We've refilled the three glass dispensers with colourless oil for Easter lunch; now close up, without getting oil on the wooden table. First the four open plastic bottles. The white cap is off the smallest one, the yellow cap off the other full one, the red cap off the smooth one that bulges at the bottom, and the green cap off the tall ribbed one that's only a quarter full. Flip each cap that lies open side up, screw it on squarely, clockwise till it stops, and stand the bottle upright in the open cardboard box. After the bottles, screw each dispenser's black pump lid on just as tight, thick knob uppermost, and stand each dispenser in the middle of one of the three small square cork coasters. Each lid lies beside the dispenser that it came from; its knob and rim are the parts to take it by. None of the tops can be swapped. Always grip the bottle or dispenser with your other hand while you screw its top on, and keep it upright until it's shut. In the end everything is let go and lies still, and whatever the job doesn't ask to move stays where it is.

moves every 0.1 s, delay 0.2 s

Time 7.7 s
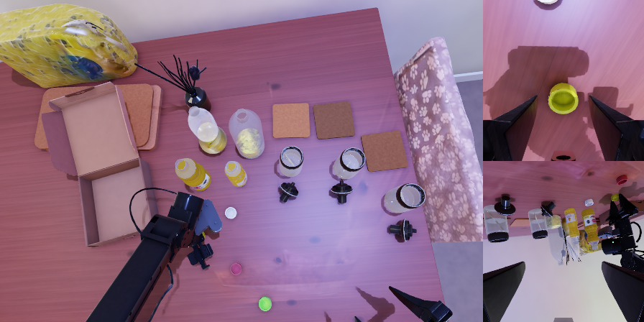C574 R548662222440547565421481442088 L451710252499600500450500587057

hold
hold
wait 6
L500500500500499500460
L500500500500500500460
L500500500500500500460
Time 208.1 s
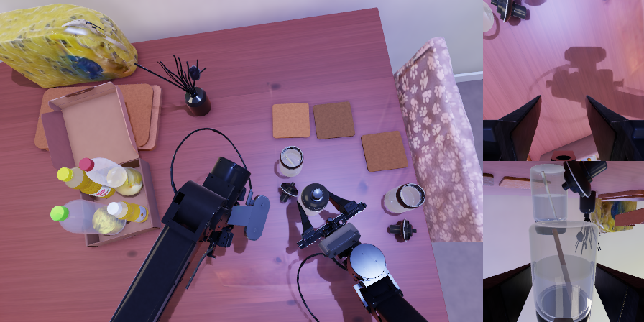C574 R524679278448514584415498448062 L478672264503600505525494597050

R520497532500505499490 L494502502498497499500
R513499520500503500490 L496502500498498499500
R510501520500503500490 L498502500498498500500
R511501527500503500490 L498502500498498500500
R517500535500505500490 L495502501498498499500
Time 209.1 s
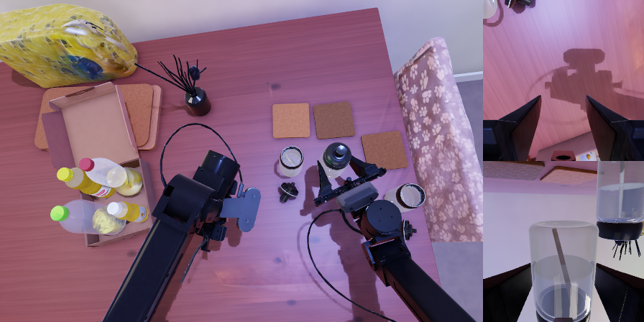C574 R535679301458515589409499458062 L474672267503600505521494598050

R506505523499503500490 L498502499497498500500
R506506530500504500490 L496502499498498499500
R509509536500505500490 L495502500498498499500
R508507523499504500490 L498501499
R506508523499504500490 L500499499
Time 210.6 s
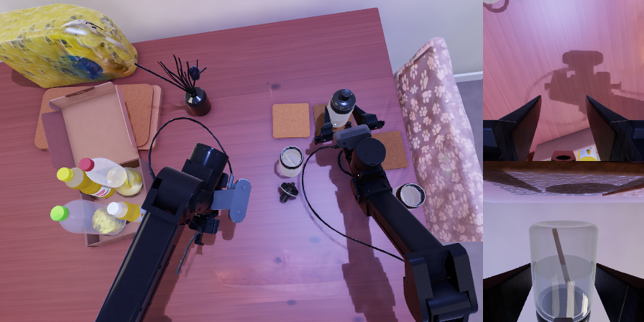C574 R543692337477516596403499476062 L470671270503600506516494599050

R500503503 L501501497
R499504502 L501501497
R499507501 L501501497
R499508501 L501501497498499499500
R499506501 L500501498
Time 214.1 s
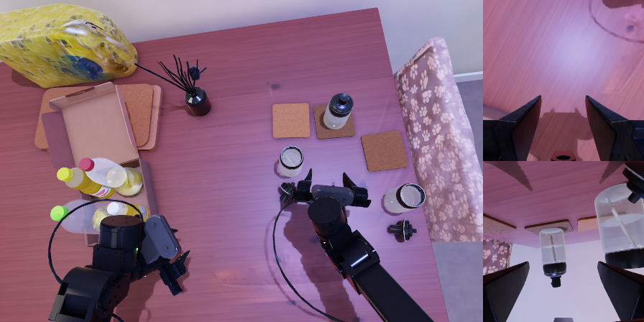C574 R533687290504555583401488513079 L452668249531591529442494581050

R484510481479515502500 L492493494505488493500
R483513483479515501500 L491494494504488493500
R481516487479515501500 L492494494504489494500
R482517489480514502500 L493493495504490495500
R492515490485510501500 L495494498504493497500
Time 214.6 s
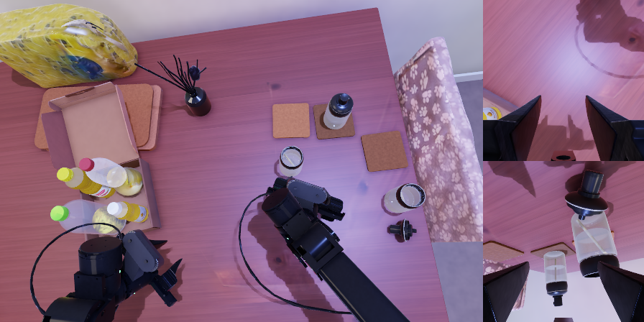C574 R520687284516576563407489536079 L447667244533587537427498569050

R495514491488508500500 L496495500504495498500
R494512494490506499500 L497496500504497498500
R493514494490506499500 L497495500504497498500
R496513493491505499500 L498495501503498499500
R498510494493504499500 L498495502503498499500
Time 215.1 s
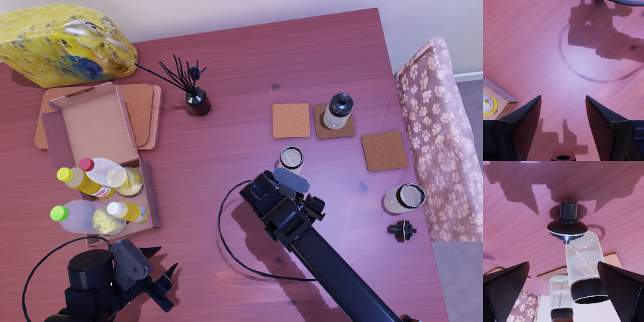C574 R513692283520587545413494550079 L445667241534584542421501561050

R500506495495503499500 L499495502503499500500
R500506495495503499500 L499495502503499500500
R499507496495503499500 L499496502503499500500
R499509495494503498500 L499496502503499500500
R500509495494502498500 L498497501
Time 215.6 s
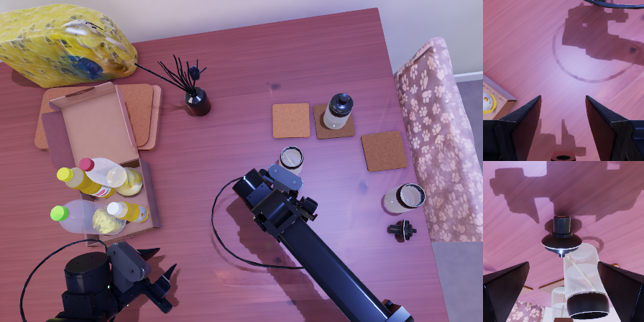C574 R510695282521590538416496555079 L445666241534584543420502560050

R502506495496501498500 L498498501
R503504495497501498500
R504503496
R504503496
R504503496
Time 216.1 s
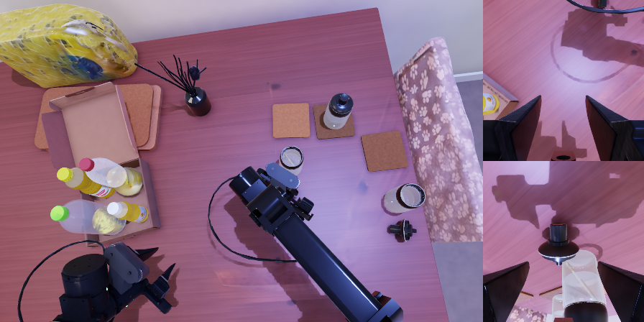C574 R509696282521591535418498557079 L444666241534583545419501559050

R504503497
R503502498
R502501499
hold
hold
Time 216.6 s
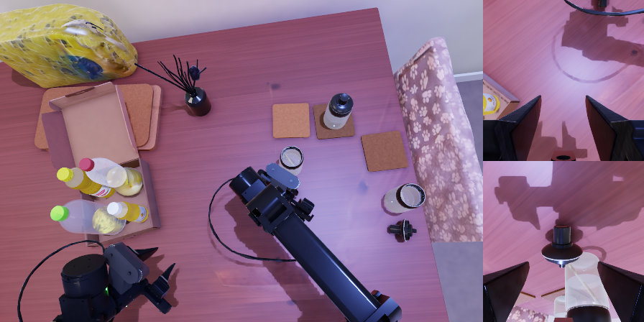C574 R509697281523592533418500557079 L444665241534583545419500559050

hold
R502504502
R503510504
R504514506
R503513507
R502511507
R501509506
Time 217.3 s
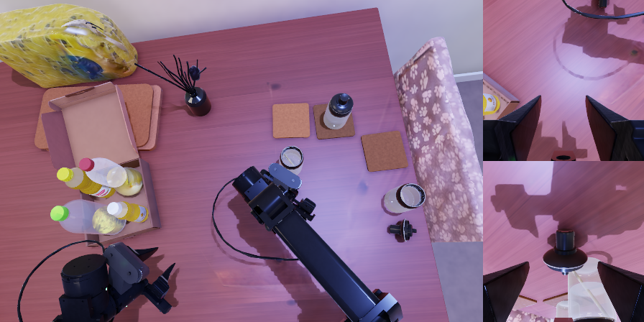C574 R511701282524592532418501558079 L444665241534583545419500559050

R501508504
R501507503
R501507503
R501508503
R501509503
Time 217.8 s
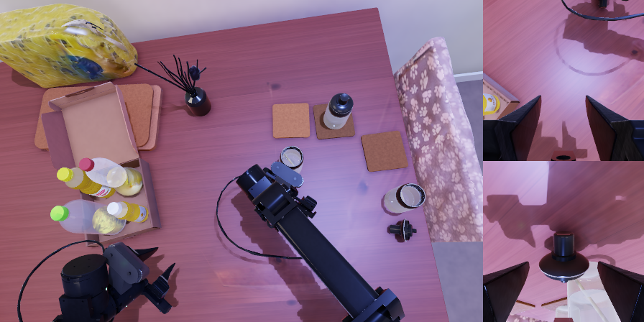C574 R512705284524592533418500558079 L444665241534583545419500559050

R501507502
R500504501
R499502501
hold
hold
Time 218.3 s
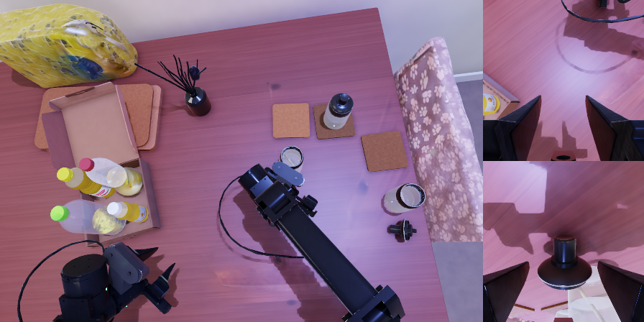C574 R513707284524592532418501558079 L444665241534583545419500559050

R499501501500499500460
R499501501500499500460
R500500500500499500460
R500500500500499500460
R500500500500500500460
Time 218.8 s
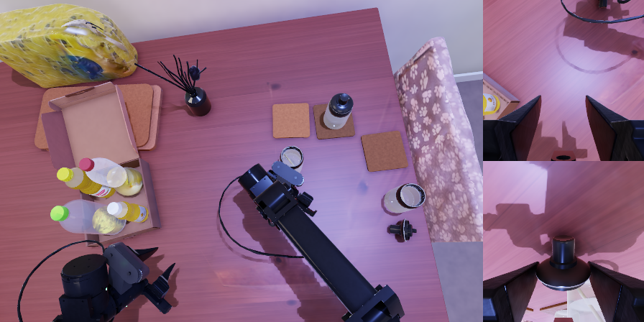C574 R512707285524592533418501557055 L444665241534583545419500559050

R500500500500500500460
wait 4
R500497500 L507500501502499498495
R500494500 L514501502505498495495
R500487500 L527501504508497491500
R501483499 L535501506510497487500
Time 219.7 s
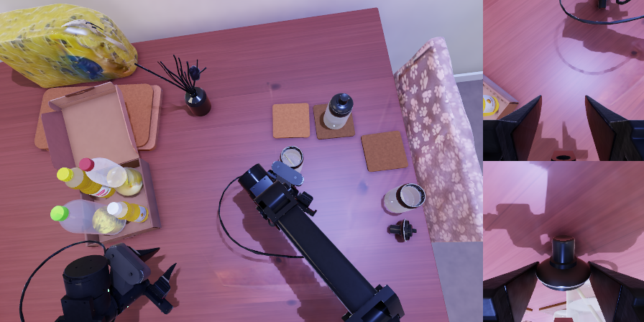C574 R512707285523592533417501556055 L446666241535581547419500559047

R502487498 L528499507509497489500
R503487495501501503490 L528498508509497488500
R503483494504502506490 L534498508509497485500
R501482497505503507490 L528498507507498487500
R500480496507504511490 L529497508508498485500
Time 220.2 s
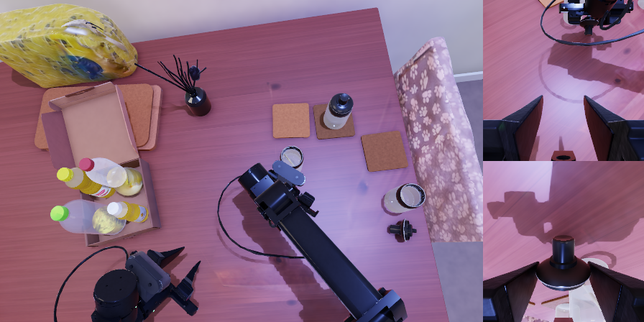C574 R513702283522592532418500557055 L460668242546568557419506558046

R503482490508505515490 L534497507508499483500
R501483494508504513490 L527497506506500486500
R499480496510504514490 L524494507506500486500
R501482491509504516490 L526496506505501485500
R503477488510505519490 L530498505505503484500
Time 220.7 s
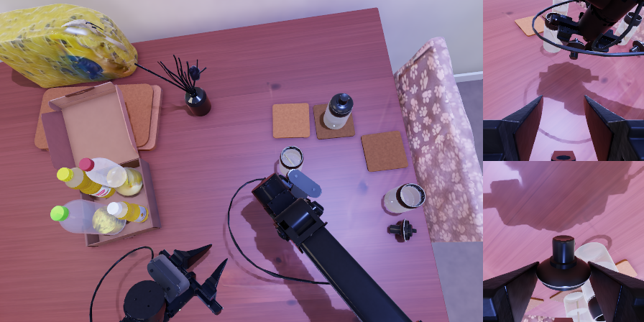C574 R515695279508591541423480560055 L475668245560549564422518559046

R502474490512505521490 L530496506505503483500
R501475489512504521490 L531495505504504482500
R501475489511504521490 L530494504503505482500
R501474489511503521490 L530494504503506482500
R502474489511503521490 L529494503503506482500
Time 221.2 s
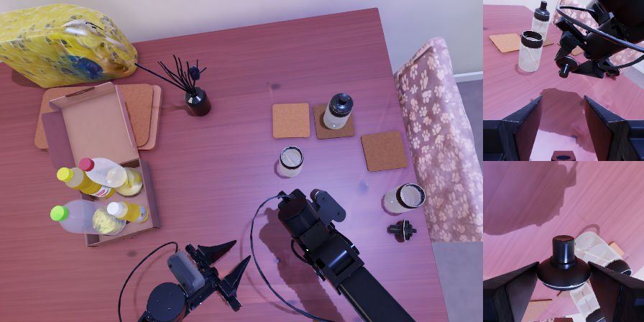C574 R518688272488585552435454561055 L487670246572532562430532564046

R502474488511502521490 L528494502502507482500
R502472488511502521490 L528494502501507483500
R502471488512501521490 L526495502501507484500
R502471488512500521490 L525494503501507486500
R500474489510500518490 L522494504501505489500
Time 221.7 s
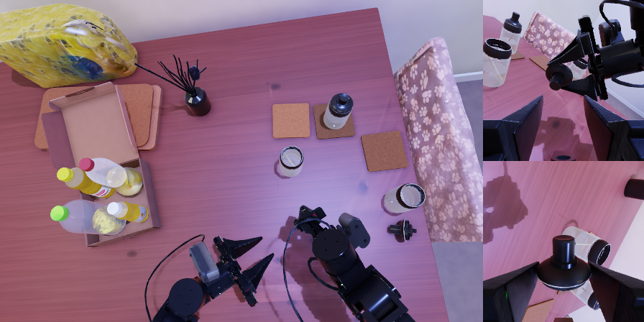C574 R521679264465568565458427554055 L501671248584510554448547571046

R498476490509499516490 L520495505500504492500
R497482494506499510490 L512497503500502496500
R494487496504499506490 L510499504
R493490497503500504490 L510500505
R493491496503500503490 L510502505
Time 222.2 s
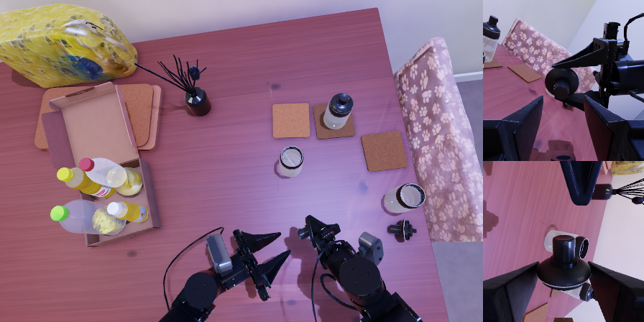C574 R522673260454554570472416547055 L509669250587500549458552575046

R495491498503500503490 L508502505
R495491499503500502490 L507503505
R495492499502500502490 L507503505
R495492499 L506504504
R496492500 L505504503
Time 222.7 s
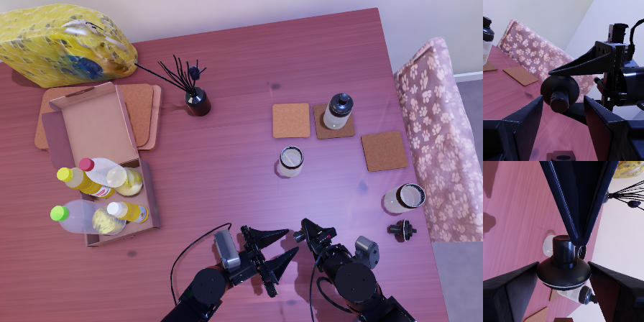C574 R519672258452553570474415546055 L513668252588499548459551575046

R496492500 L504504503
R497492501 L503503502
R498492501 L502503501
R499492502 L501503501
R499492502 L500503501
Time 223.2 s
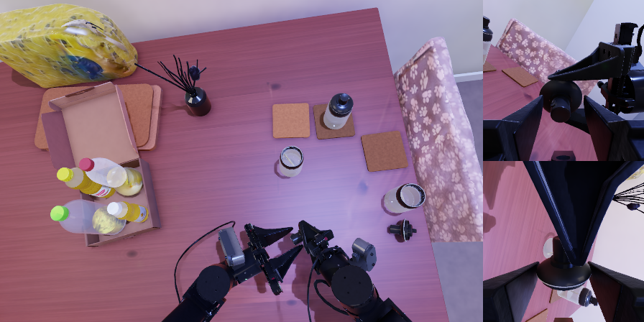C574 R518672257452553570474415546055 L515668253588500548459551575046

R498492502 L500503501
R499492502 L500503501
R499494501 L500503501
R499496500 L500502501
R499496500
R500497500
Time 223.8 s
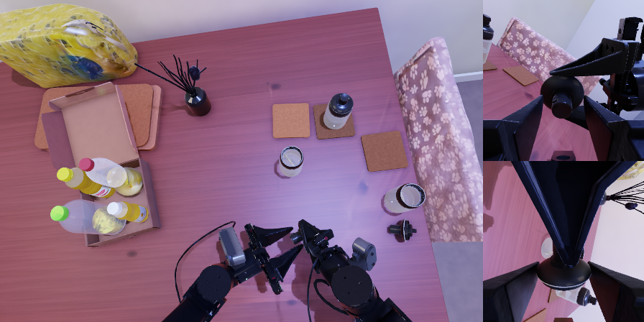C574 R518671257452552571474415545055 L515669253587500549458552575046

hold
hold
hold
hold
L500500500500500500460
L500500500500500500460
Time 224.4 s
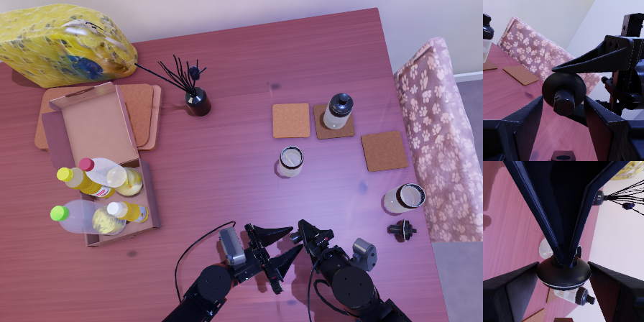C574 R518670257452551571475414545055 L515669253587500549458552575046

L500500500500500500469
L500500500500500500479
L500500500500500500479
L500500500500500500479
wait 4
R500501500500500500534
R499500500500500500534
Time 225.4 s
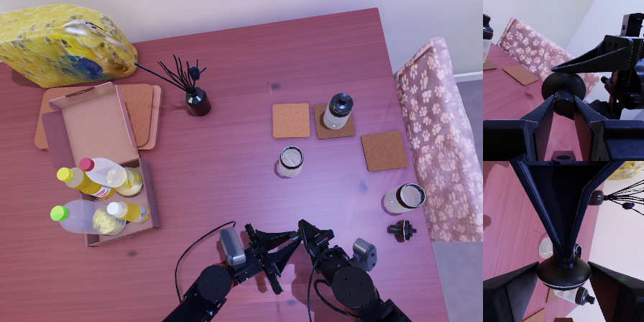C574 R518670257452551571475414545055 L515669253588500548458552575022

R499501500500500500529
R500502500500500499509
R503500498
R505498497
R510496493 L498499499
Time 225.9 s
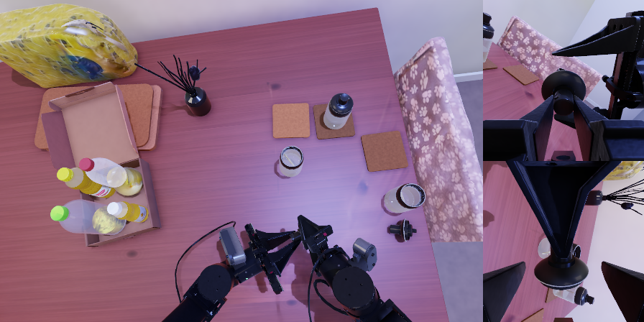C574 R518670257452550571475414544087 L515670253587501549458552574022

R515495490 L497499498
R514498492501499497500 L493499496
R510501496503498495500 L490498495
R505507502506497491500 L487498497497498501490
R503509507509496489500 L485498499494496502490
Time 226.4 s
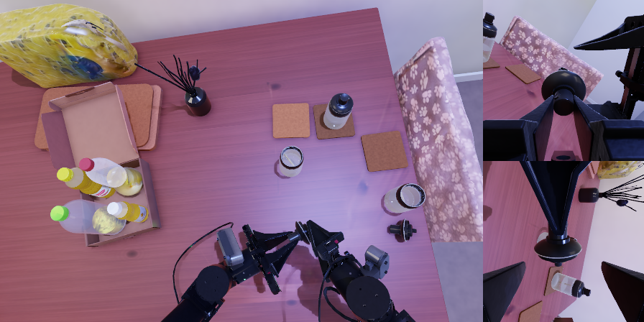C574 R522667255452549572475413543087 L513670253587501549457552574022

R502511512511496487500 L481500504488492504490
R501511514512496486500 L479503508484489506490
R500511515512496486500 L477505510482488508490
R500511515512496486500 L477506511481488508490
R501511515512496486500 L476506511481488508490
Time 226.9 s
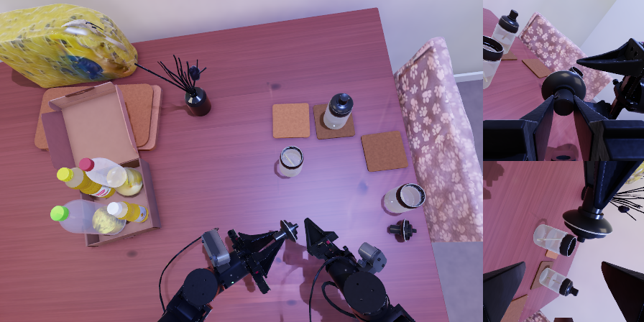C574 R523671258455547576458414528087 L505669254581513557448559561022

R501510514513496486500 L476506510481488507490
R501510514513496486500 L476505509481488507490
R500510514513495486500 L476505509481488508490
R500510515513495486500 L476504509481488508490
R500510514513496486500 L475504508481487508490
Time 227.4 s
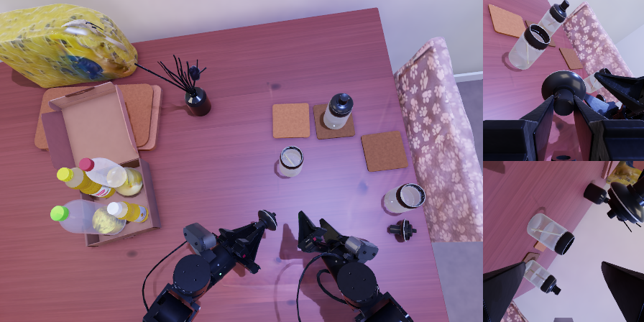C574 R522676264458541581440420509087 L494670259567539564432566531022

R500510514512496486500 L475504507481487507490
R500510514512496486500 L475503507482488507490
R501511514512496486500 L475505507481488508490
R500511513513495486500 L475504507481488508490
R500511513513495486500 L475504506481487508490
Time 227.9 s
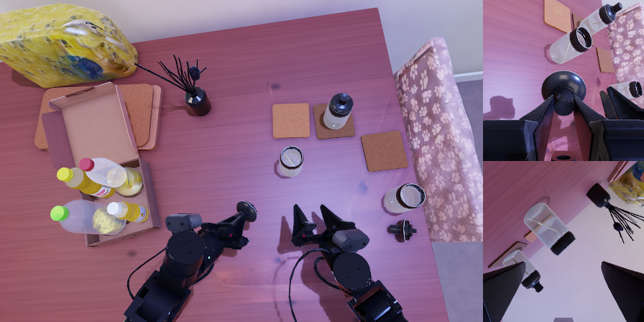C574 R521682271459533585424435489087 L482671264547565559421561495022

R499510512512495487500 L474504506481487508490
R499510512512495487500 L474504506481488508490
R499511513512495486500 L474504505481488508490
R498511513512495486500 L474504504481488508490
R498509513513494486500 L474503504481487508490
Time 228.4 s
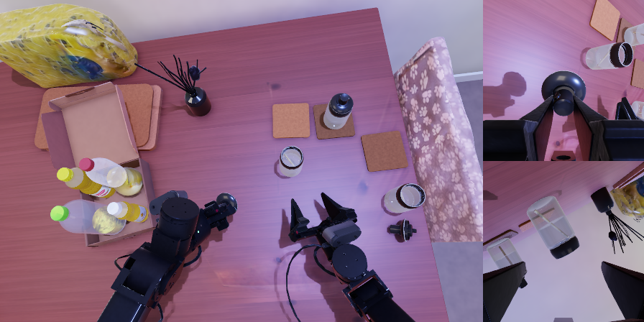C574 R521687276459527587416453474087 L472671268530583547419548467022

R498509512513494487500 L473503504481487508490
R498510512512495487500 L474503503481487508490
R498510512512495487500 L475503502482488508490
R498509511511495488500 L477503500483489508490
R499507508508496491500 L482502498486492506490
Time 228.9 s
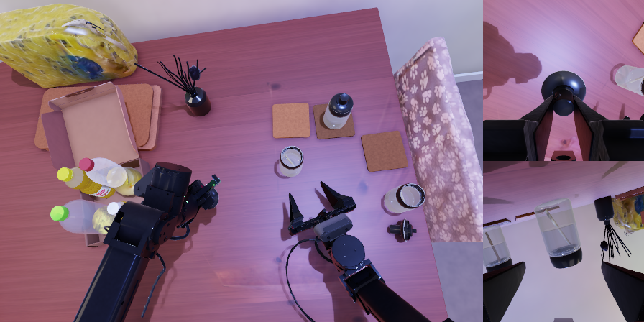C574 R521692282457519588411476461087 L461672272514596526424527441022

R499505505506497493500 L485502497488493505490
R499506504505498494500 L487501498490494505490
R499507504504498495500 L487501498491495505490
R499506503503498495500 L488502497492496504490
R500505503502498496500 L489502497492496504490
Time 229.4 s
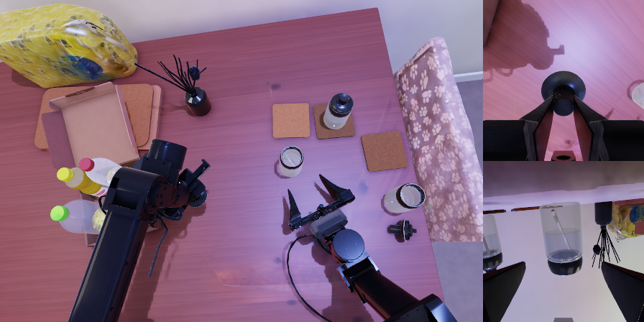C574 R520694286454514588411492455087 L454672274505599510431511429022

R500506502502498496500 L490501498492496504490
R500508502502498496500 L490501497492496504490
R499506501502499497500 L492501496494497503490
R500504501 L495501495496498503490
R500504500 L497501495498499502490
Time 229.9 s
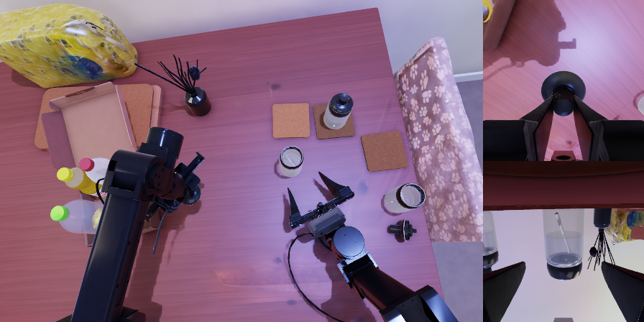C574 R520695287453512587412498453087 L451672275502600502434503425022

R500505499 L497501496
R500505499 L498500496
R500504499 L498499497
R500504499 L498499497
R500503499 L499500498
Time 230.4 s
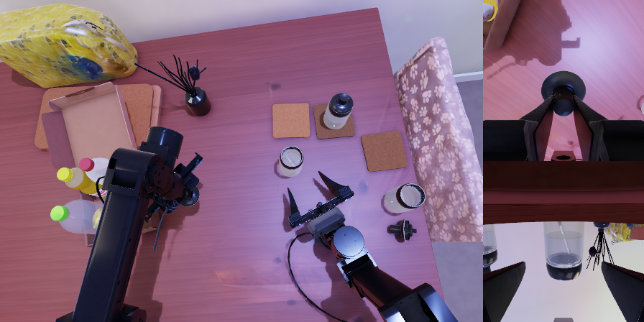C574 R520695288453512587412500453087 L450672275500600500435500424022

hold
hold
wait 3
R497501505
R495501510
R490503519
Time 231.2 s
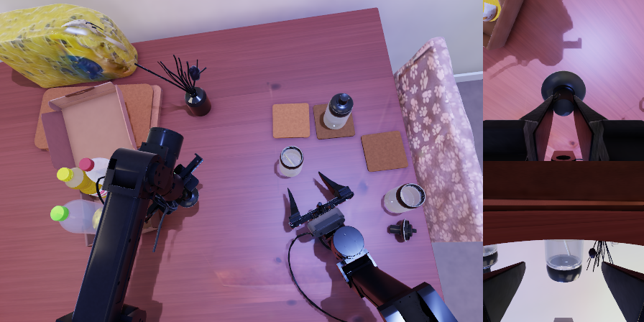C574 R520696288453512587412500453087 L450672274500600499435499424022

R487504524
R489505520
R491504516
R492504515
R493503514
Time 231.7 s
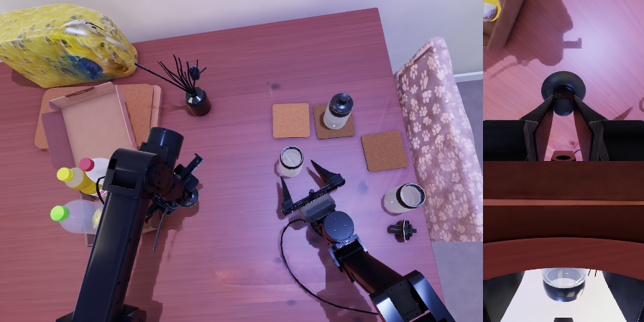C574 R515697297453512587412500453087 L450672274500600499435499424022

R494503511
R495503509
R496503508
R496502507
R496502507
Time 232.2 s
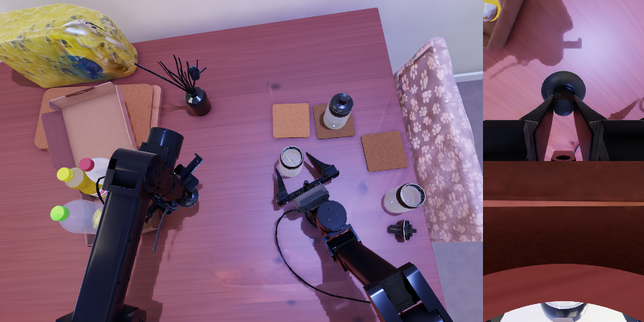C574 R512698302453512587412500453087 L450672274500600499435499424022

R496502508
R497502505
R499501502
R499501501
hold
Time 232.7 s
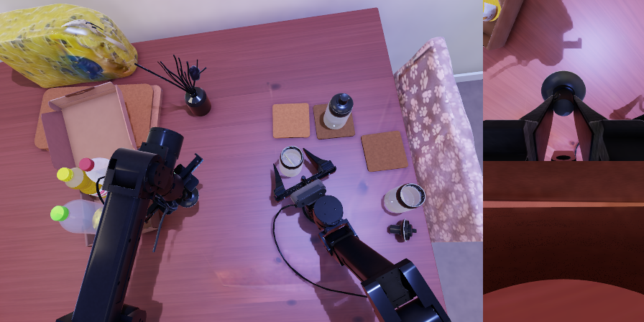C574 R511698304453512587412500453087 L450672274500600499435499424022

hold
R500501501499500500460
R500501501499500500460
R499500500500500500460
R500500500500500500460
R500499500500500500460
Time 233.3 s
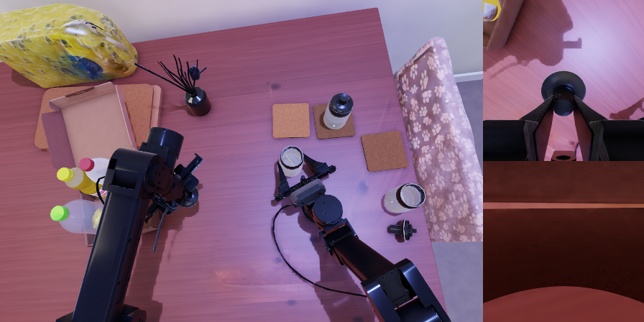C574 R511699304453513587412500452062 L450672274500600499435499424022

R500500500500500500460
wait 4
R500498500
R500496500
R500492500
R499488500
R492482492501498501490
R484477484502496501490
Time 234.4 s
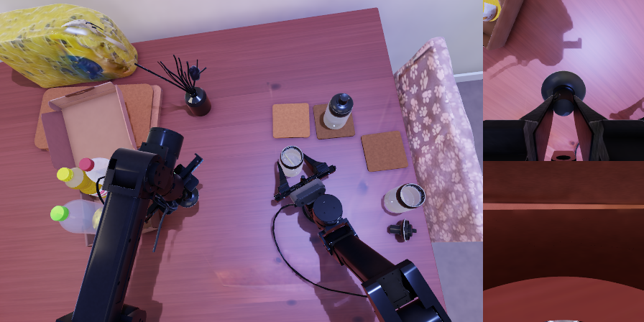C574 R511699304453515587412500452062 L450672274500600499435499424022

R475475477503494502490
R473476475504493503490
R473480474504493503490
R483482483504495503490
R483482484504495503490
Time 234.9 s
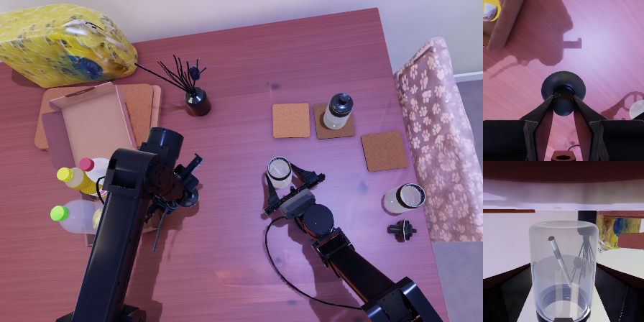C574 R502696294446517582416500445062 L450672274500600499435499424022

R479482481504494503490
R472483474504492504490
R479483481504493504490
R480484483504494504490
R478484482505495504490
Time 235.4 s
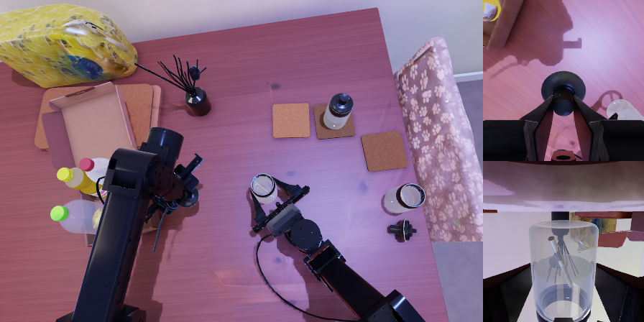C574 R492695283437518576423500436062 L450672274500600499435499424022

R470486475504493504490
R477486482504494504490
R479491485504495504490
R477495485504495504490
R475496483503495504490
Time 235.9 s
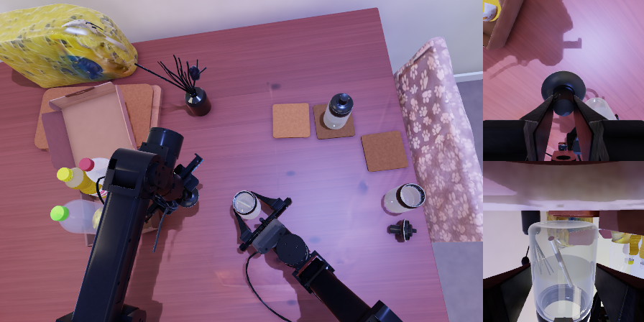C574 R481695274429517569430500428062 L450672274500600499435499424022

R481495488503496504490 L503499496500501500490
R489495495503498504490 L505499493500502500490
R495495500503500504490 L512499490500505500490
R497497501503500503490 L516500490500508500490
R499498501502500503490 L524501493500510500490
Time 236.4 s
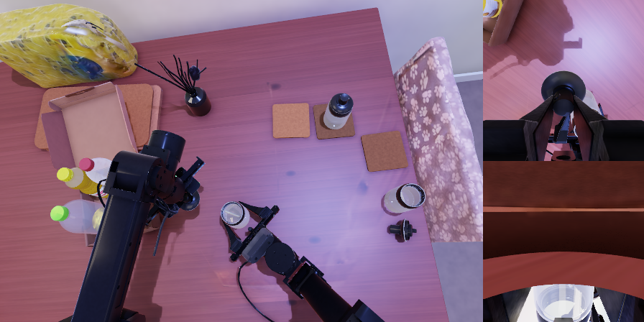C574 R473698268425515564435500424062 L452672271500600499434499425022

R500499501 L529500496501511500490
L532500497500510500490
L529501497499508500490
L518502498499504500490
L514502496499503500490
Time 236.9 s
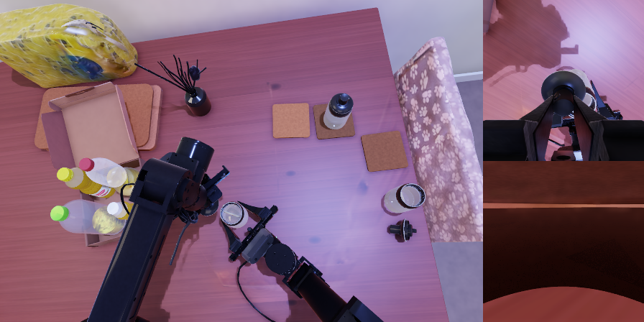C574 R473699268425513564435500424062 L465671269500600500423500436022

L514502495
L512503495499502500490
L510503496499502500490
L508503497499502500490
L509503496499503500490
